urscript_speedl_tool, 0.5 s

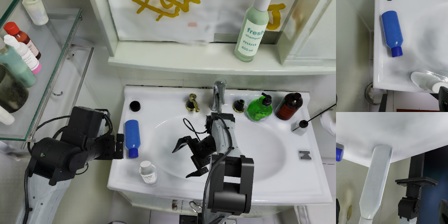R 23 815 261, -70 68 -24, 47 17 -87, 98. L -211 621 262, 2 87 49, 100 0 -4, 98. Camera 940, -3 86 51, 100 4 0

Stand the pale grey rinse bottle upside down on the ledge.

speedl(in_tool([-0.003, -0.002, 0.047, 0.09, -0.31, 0.33]), a=5) # right
rq_move(0) # right
speedl(in_tool([0.000, 0.000, 0.000, 0.00, 0.00, 0.00]), a=5) # left
rq_move(0) # left
